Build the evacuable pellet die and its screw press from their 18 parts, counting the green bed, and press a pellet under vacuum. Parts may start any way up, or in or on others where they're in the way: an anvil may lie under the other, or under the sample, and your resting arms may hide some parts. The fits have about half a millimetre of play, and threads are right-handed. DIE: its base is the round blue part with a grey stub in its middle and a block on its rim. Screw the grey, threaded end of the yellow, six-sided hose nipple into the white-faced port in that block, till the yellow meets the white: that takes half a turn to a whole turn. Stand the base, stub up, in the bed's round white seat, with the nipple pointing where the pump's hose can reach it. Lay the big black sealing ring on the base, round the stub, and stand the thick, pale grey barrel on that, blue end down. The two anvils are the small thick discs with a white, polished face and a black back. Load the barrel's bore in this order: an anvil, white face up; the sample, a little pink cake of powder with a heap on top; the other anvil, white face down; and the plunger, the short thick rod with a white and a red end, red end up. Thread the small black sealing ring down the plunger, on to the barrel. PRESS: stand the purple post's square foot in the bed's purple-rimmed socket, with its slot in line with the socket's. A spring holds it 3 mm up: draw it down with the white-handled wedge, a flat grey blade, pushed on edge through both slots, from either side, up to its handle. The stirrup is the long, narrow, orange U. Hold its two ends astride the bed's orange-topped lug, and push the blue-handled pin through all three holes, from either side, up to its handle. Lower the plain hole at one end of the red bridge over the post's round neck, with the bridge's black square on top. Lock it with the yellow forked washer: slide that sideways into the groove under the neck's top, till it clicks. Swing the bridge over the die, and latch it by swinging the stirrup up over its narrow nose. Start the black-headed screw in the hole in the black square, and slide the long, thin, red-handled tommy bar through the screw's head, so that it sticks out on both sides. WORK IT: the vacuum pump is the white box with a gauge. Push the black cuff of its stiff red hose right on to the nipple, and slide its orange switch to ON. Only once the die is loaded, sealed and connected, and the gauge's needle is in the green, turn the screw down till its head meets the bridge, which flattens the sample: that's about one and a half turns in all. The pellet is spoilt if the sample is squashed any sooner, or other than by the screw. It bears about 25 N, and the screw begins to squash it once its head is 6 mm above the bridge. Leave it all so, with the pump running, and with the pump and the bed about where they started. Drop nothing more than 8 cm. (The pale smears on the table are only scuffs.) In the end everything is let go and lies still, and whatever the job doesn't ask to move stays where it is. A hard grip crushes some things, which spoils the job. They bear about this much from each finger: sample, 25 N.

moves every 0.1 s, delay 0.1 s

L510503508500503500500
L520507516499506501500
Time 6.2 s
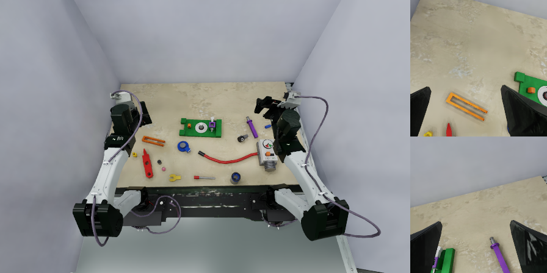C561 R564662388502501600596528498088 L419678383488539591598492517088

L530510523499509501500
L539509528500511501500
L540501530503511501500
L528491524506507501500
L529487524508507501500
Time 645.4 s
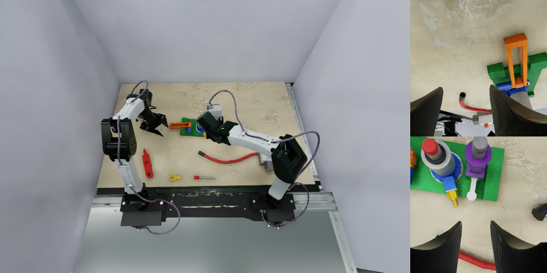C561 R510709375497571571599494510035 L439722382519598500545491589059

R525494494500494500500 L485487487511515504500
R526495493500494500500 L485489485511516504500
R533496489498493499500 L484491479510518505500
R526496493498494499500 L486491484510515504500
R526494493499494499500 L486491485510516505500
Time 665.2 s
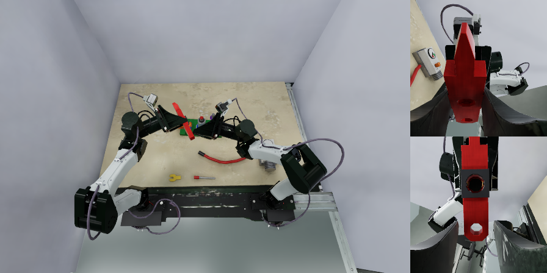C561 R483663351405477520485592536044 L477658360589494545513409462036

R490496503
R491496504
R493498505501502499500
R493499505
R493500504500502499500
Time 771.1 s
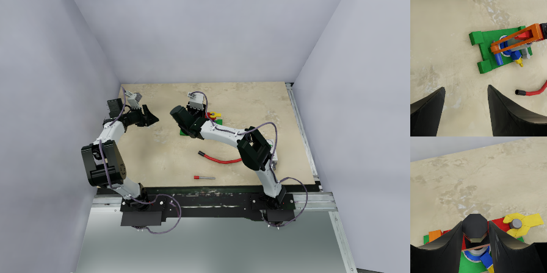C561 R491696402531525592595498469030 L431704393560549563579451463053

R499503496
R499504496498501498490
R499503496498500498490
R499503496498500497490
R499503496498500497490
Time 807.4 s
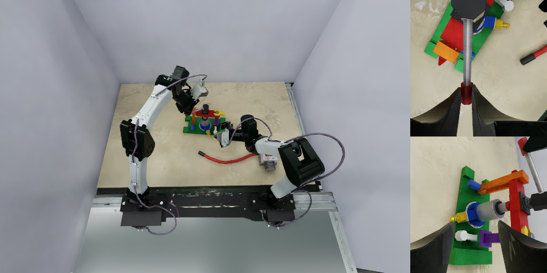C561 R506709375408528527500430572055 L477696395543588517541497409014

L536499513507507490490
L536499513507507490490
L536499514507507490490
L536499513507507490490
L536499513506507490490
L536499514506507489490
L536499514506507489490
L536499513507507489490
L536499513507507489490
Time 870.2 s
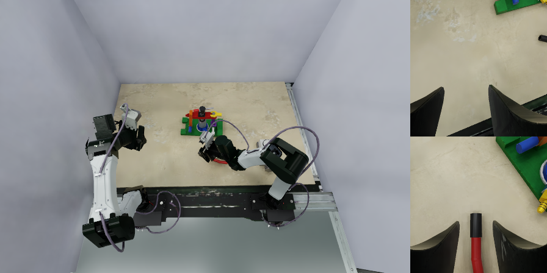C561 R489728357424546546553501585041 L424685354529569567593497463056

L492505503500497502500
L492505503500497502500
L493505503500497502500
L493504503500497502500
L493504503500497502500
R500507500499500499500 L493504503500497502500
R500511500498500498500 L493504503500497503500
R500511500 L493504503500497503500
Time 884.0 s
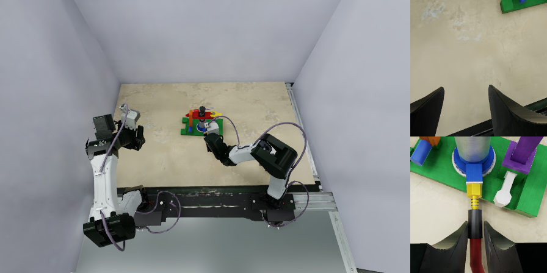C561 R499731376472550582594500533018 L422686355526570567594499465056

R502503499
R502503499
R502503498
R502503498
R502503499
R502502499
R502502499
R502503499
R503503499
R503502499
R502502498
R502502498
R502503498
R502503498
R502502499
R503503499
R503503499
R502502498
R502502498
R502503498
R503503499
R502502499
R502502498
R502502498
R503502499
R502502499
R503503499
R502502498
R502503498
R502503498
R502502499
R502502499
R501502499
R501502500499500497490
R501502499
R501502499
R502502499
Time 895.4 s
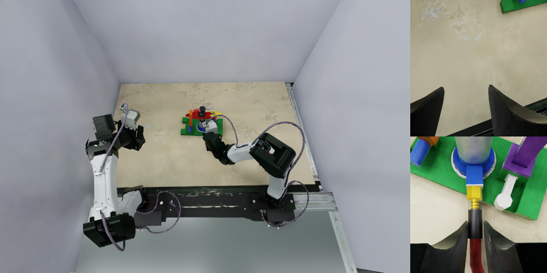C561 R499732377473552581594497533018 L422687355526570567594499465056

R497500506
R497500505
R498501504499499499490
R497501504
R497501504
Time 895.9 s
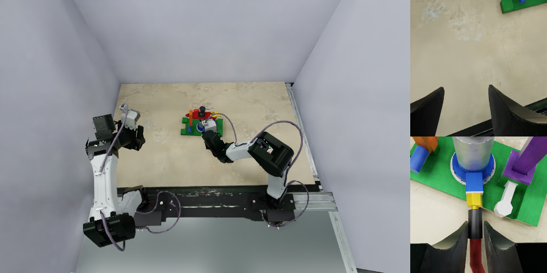C561 R498732380475552582595496532018 L422687355526570567594499465056

R497501503
R498501502
R497501502
R497501502
R498501502
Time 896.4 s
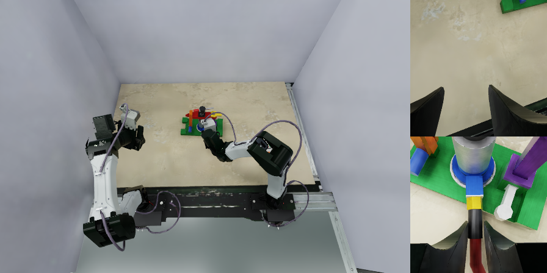C561 R498732380475552582594495532018 L422687355526570567594499465056

R497501502
R498501501
R498501502
R498501502
R498501502
R498501502
R498501502
R498500502
R498501502
R498500502
R500500500500500500517
R501500498500500500517
R501500498500500500515
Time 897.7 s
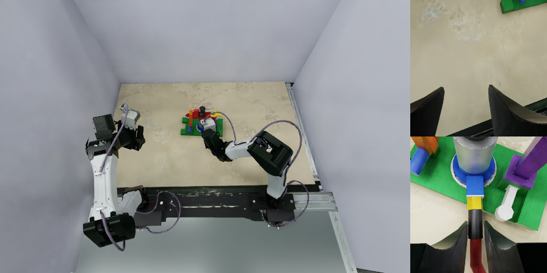C561 R497732381474552581594495533033 L422687355526570567594499465056

R502501496
R503501496
R503501496
R503501496
R503501496
R503501496
R503501496
R503501497
R504501497
R504501497
R504501497
R504501497
R505489494501500499500
R506477491502499499500
R511463486503501500500
R514453483503502500500
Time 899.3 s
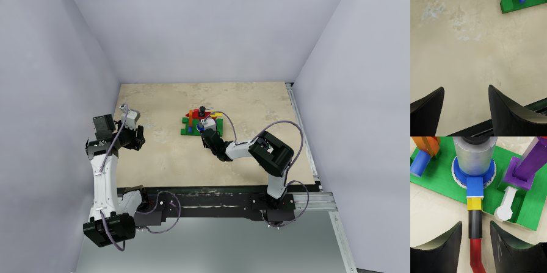C561 R498727380473551582594496533034 L422687355526570567594499465056

R524467485498508501500
R535488488491515501500
R544509490485521501466
R548518491482524501466
R550513492483526503478
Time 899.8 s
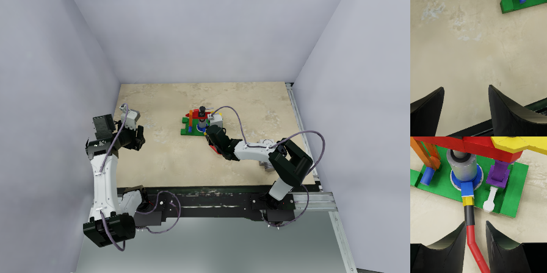C561 R506719377481554582598503521000 L422687355526570567594499465056

R548504492486527504500
R545496492488527505500
R544493492489528505500
R545492491490529505500
R546492489491529505500
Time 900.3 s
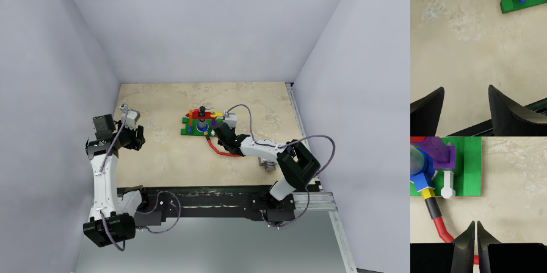C561 R521720375499567574599512490000 L422687355526570567594499465056

R547492485491530504500
R547491484492530503500
R547489483493530502500
R548488482493530501500
R550487479494531500500
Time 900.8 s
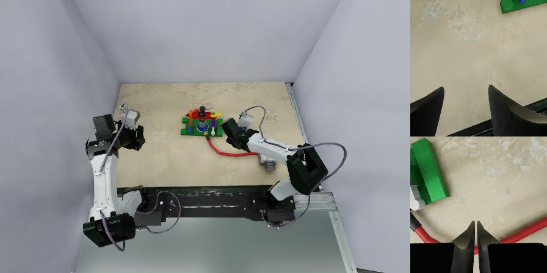C561 R535718370517575564589517457000 L422687355526570567594499465056

R550486478495531499500
R550485475495531498500
R551484473495531497500
R551483471496531497500
R552482469496531496500
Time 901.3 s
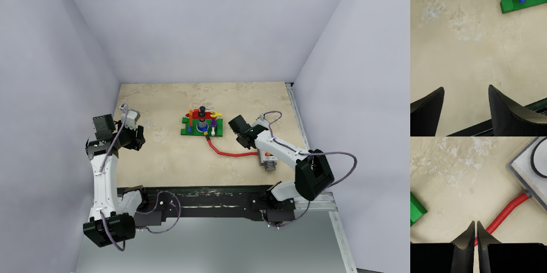C561 R549714364533579551568517428000 L422687355526570567594499465056

R551481467497530495500
R551479466497530494500
R548481466497528492500
R545483467497526492500
R535487473496519491500
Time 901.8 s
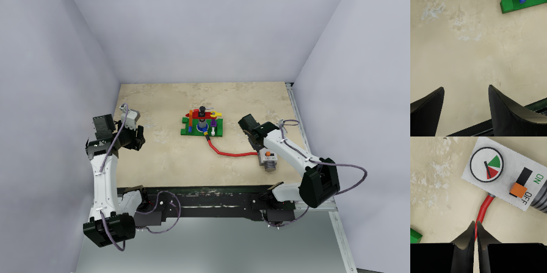C561 R562709356547581536539517410000 L422687355526570567594499465056

R529496478495514491500
R523503482494511490500
R520504486494508490500
R518509487493505490500
R517511487492503490500
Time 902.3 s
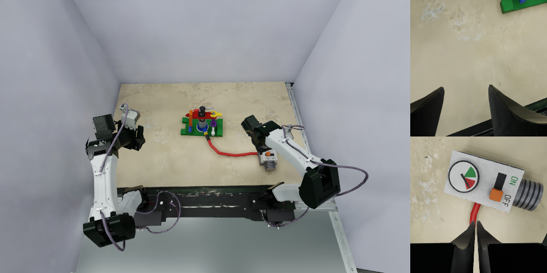C561 R566710353552581528528516405000 L422687355526570567594499465056

R516511487492502490500
R515512488492502490500
R515512489492502490500
R514509490493501490500
R514508490493501491500
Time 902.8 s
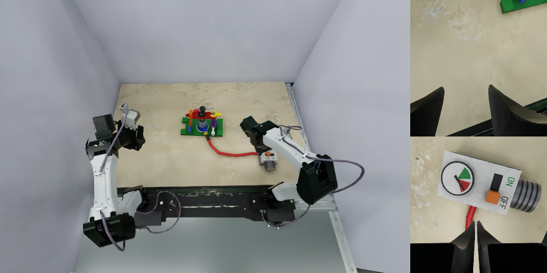C561 R567713353554581524527511404000 L422687355526570567594499465056

R514508490494501491500
R514508489494501491500
R515508489494501491500
R515505489494501491500
R514504489494501491500
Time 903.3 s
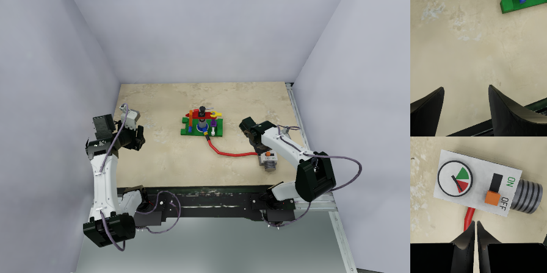C561 R567715353554581523526510404000 L422687355526570567594499465056

R514503489494501491500
R514502489495501491500
R514501489495500491500
R514501489495500491500
R515501489495500491500
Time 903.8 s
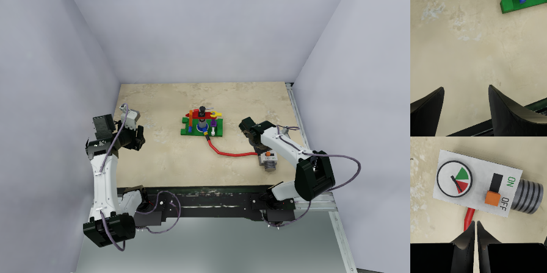C561 R567716353555580523526510404000 L422687355526570567594499465056

R515501489495500492500
R515501489495500492500
R514501489495500492500
R514501488494500492500
R514501488494500491500
R514501488494500492500
R514501488494500492500
R514501488494500491500
R514501488494500491500
R514501488494500492500
R514501488494500491500
R514501488494500491500
R514501488494500492500
R514501488494500491500
R514501488494500491500
R514501488494500491500
R514501488494500491500
R514501488494500491500
R514501488494500491500
R515501488494500491500
R515501488494500491500
R514503488494500492500
R513504487493500492500
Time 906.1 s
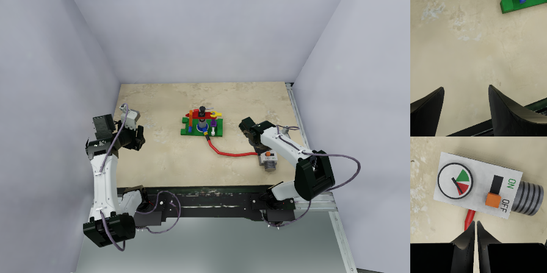C561 R567716353556580523526510404000 L422687355526570567594499465056

R512506487492501492500
R512506487492501492500
R512505487492501493500
R512503487493501493500
R512501488493500494500
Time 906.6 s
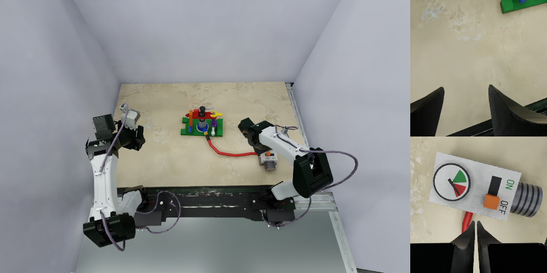C561 R568717353557579521525507403000 L422687355526570567594499465056

R512501488493500494500
R511501488494500494500
R511501488494500494500
R510501488494500494500
R510501488494500494500
R510501488494500494500
R510501488494500494500
R510501488494500494500
R510501488494500494500
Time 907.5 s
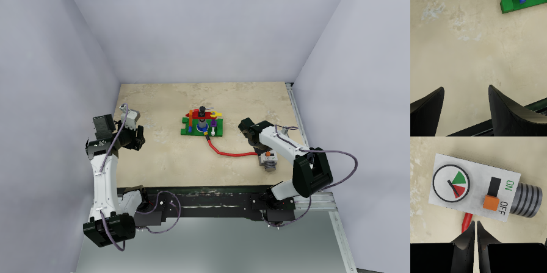C561 R568718352558579520524506403000 L422687355526570567594499465056

R510500489494500494500
R508500491496500495500
R505499494498499497500
R503499497
R502499498
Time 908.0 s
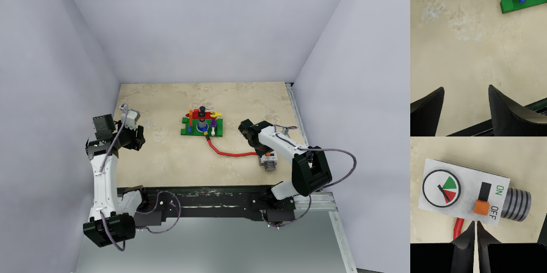C561 R570718350562577516524501403000 L422687355526570567594499465056

R502499499
R502499499
R502499499
R501498499
R501498499
R501498499
R501498499
R501498499
R501498499
R501498499
R504498499
R506498499
R508498499
R508497500
R508496501
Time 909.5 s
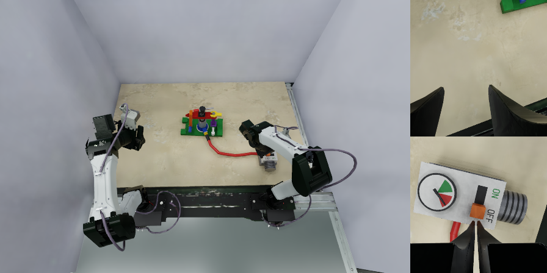C561 R572718349563577515524499403000 L422687355526570567594499465056

R507496502
R508497502
R509497502
R509498502
R509498502
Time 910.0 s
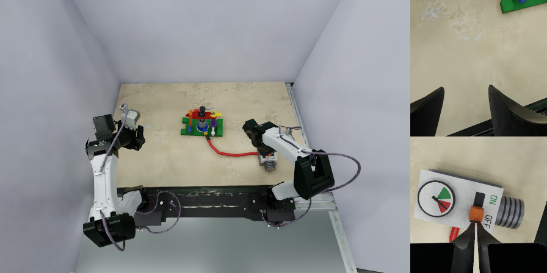C561 R575717349562577515524500403000 L422687355526570567594499465056

R509498501
R509498501
R508498501500498499500
R507498502
R506499502
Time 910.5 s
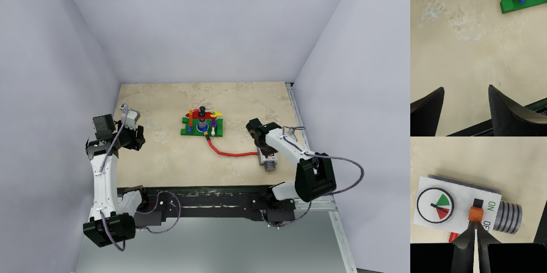C561 R577717349561577515524500403000 L422687355526570567594499465056

R505499502
R504499502
R503499502
R503499502
R503499502
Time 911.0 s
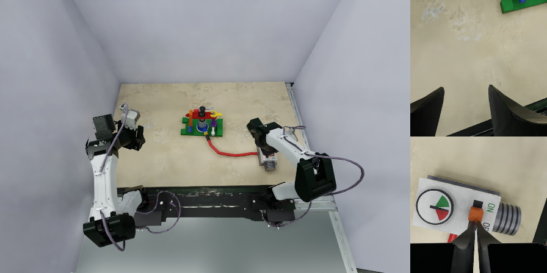C561 R577717349562577515525499403000 L422687355526570567594499465056

R503499502
R503498502
R503499502
R503499502
R502499501
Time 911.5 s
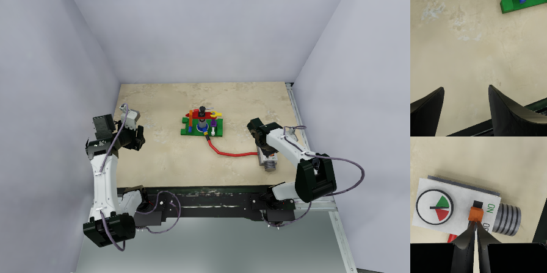C561 R577717349561577515526499403000 L422687355526570567594499465056

R502499501
R502499501
R502499501
R502499502
R502499501
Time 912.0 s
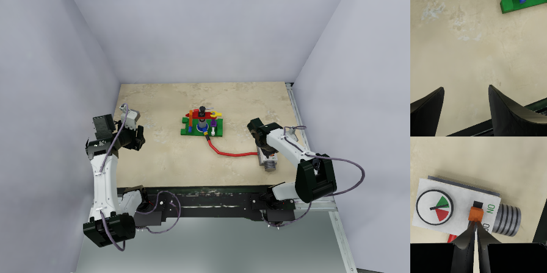C561 R578717349561577516526499403000 L422687355526570567594499465056

R501499501
R501499501
R501499501
R501499501
R497499501
R494500501
R490500501
R489500501
R488501501
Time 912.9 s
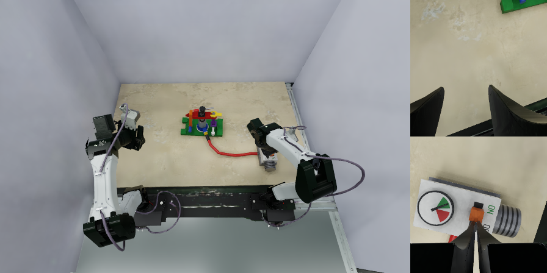C561 R577717349563576517526500403000 L422687355526570567594499465056

R487501501500502502500
R486500502501502502500
R485500502501502502500
R485499503501502503500
R486498504501502503500
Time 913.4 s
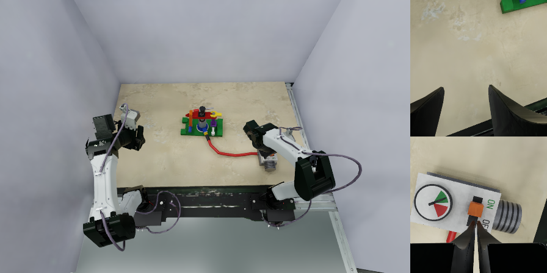C561 R575718348564575516525499403000 L422687355526570567594499465056

R487497504501502503500
R487497505501501503500
R488497504501501503500
R489497504501501503500
R490497504501501503500
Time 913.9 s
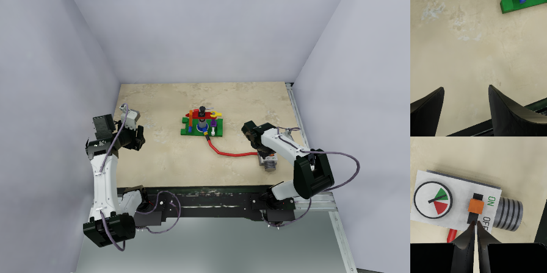C561 R574718348564575515524499403000 L422687355526570567594499465056

R490497504501500503500
R490497504500500503500
R490497504500500503500
R490497504500500503500
R490497504500500503500
R490497504500500503500
R491498503500500503500
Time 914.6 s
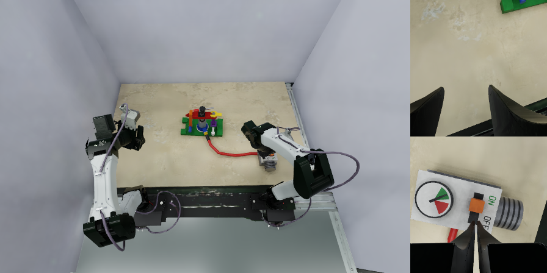C561 R574718349564575516524500403000 L422687355526570567594499465056

R493500501
R496501498
R496501498
R496501498
R496501499
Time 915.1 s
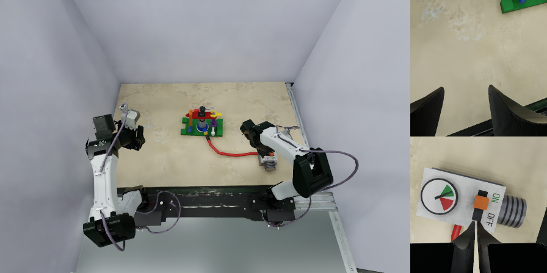C561 R573717350564575516525500403000 L422687355526570567594499465056

R496502499
R496502499
R496502499
R496502499
R496502499
R496502499
R496501499
R497501500
R498500500
